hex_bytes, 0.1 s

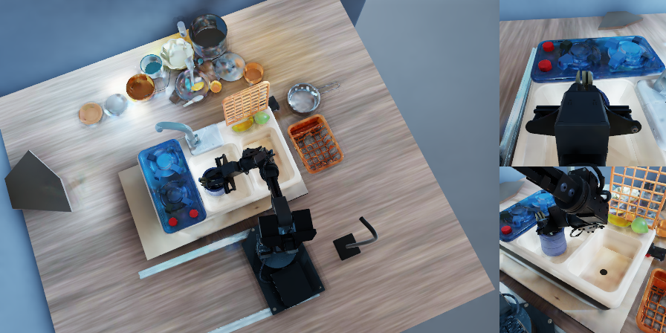R -107 1045 229, -83 49 -27, -31 1 95, 17. Camera 1131, -1 97 25, 100 1 0

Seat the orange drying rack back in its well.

81B8147D87F87FA7EEAED
